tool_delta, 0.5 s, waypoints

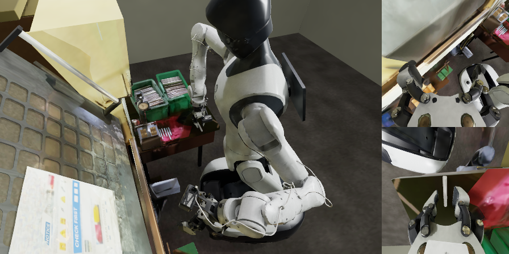R 56 1063 988, 10 94 -32, -95 -1 -31, 35. L -13 749 306, -74 60 30, 36 -2 93, 120. Camera 1080, 0 74 68, 100 0 0

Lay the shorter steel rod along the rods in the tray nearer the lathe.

R497498505501500499465
